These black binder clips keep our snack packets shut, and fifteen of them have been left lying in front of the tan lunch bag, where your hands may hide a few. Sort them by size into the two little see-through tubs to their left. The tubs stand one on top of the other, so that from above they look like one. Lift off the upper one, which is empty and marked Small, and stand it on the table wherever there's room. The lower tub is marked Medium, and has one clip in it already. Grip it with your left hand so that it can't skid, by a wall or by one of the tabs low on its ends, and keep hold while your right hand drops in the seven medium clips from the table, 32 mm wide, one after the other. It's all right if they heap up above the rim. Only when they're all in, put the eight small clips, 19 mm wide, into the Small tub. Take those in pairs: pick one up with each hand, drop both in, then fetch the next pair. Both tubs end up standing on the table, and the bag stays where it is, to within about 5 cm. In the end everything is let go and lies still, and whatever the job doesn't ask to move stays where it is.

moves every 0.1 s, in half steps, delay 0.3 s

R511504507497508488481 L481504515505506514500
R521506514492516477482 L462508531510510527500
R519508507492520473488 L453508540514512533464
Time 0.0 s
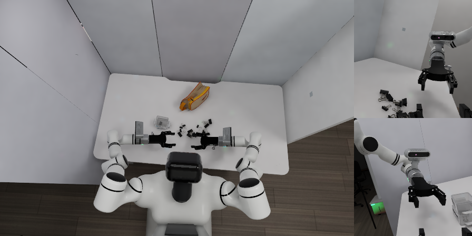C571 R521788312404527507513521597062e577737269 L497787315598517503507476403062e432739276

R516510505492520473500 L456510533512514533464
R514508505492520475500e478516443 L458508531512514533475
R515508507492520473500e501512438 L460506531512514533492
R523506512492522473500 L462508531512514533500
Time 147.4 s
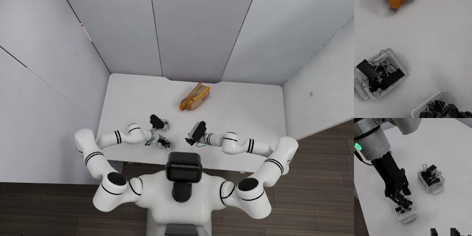C571 R515786317452584526556506583025e606706281 L483807317537593509570479432027e407710292

R520496501
R516496501500502496500
R514496501
R512494501498502498500
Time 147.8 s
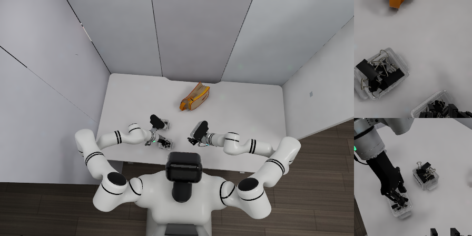C571 R519784317455585527559505581025e607705281 L483807317537593509570479432027e407710292

R512494501498504498500
R510494501
R506498500
hold
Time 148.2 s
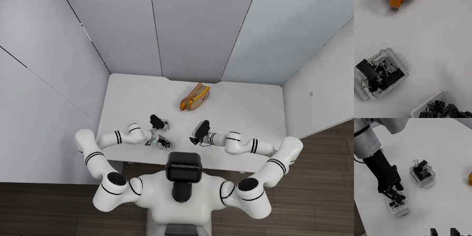C571 R521783318457586527560505580025e608703281 L483808317537593509570479432027e407710292

hold
hold
L482470501
L462440503
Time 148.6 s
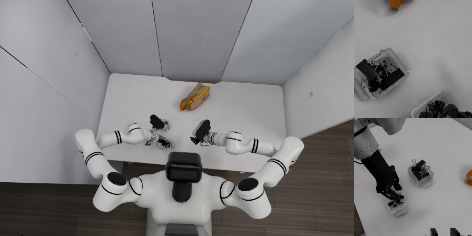C571 R522783318458586527561505579025e608703281 L483808317537593509570479432027e406709292

L436424509
L422428508
L428440507
L440452504e466456470
L466474501e480482479
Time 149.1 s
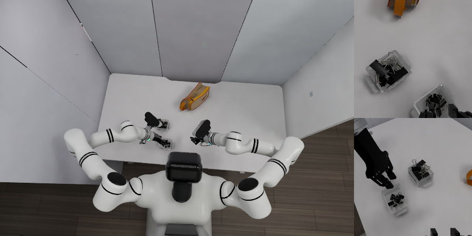C571 R522782318458586527561505579025e608703281 L477796318538592508569478431027e400701290

L484494495
L498500496
hold
hold
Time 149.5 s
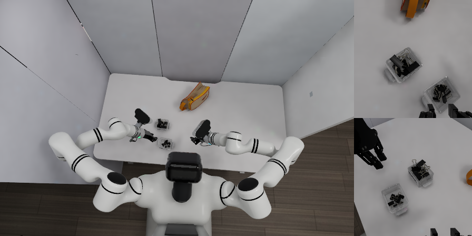C571 R522782318458586527561505579025e608702281 L467789319537593509570479432027e394693285

hold
hold
hold
hold
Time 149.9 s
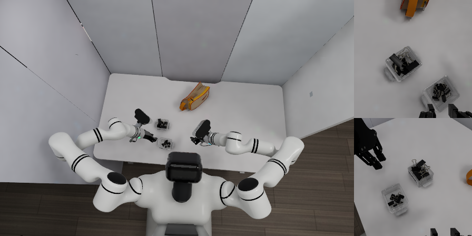C571 R522782318458586527561505579025e608702281 L467789318537593509570478432027e394693285

hold
hold
hold
hold
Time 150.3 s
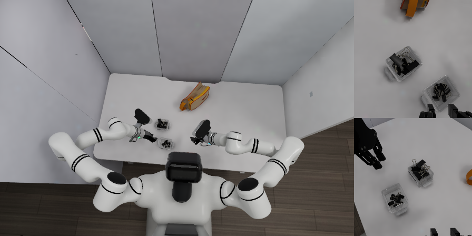C571 R522782318458586527561505579025e608702281 L467788318537593509570478432027e394693285

hold
hold
hold
hold
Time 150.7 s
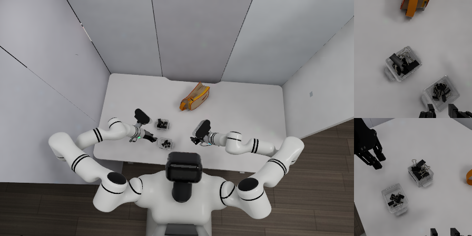C571 R522782318458586527561505579025e608703281 L467788318537593509570478432027e394693285

done
